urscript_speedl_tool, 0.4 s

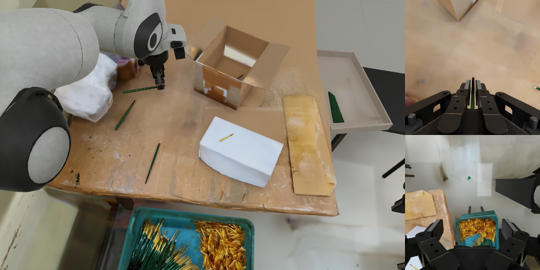R 318 494 105, 1 100 0, -21 0 -98, 85. L -131 715 612, 0 100 -1, 21 -1 -98, 8. Camera 816, 0 86 51, 100 0 0

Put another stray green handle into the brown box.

speedl(in_tool([0.000, 0.000, 0.000, 0.00, 0.00, 0.00]), a=5) # right
rq_move(0) # right
speedl(in_tool([0.001, -0.001, -0.014, 0.00, 0.00, 0.00]), a=5) # left
rq_move(254) # left
